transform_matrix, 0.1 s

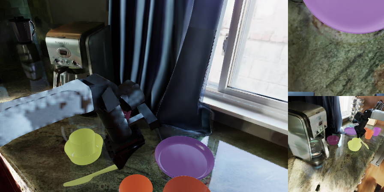R 489 -67 39, 27 -14 -95, -47 -88 0, 17. Camera 233 -391 474, 66 58 -47, 66 -75 0
matrix: 0.843 -0.467 0.265 0.489 -0.445 -0.884 -0.141 -0.067 0.301 0.001 -0.954 0.039; gripper: 0.017

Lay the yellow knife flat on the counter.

matrix: 0.863 -0.459 0.209 0.480 -0.442 -0.888 -0.124 -0.070 0.243 0.014 -0.970 0.023; gripper: 0.036
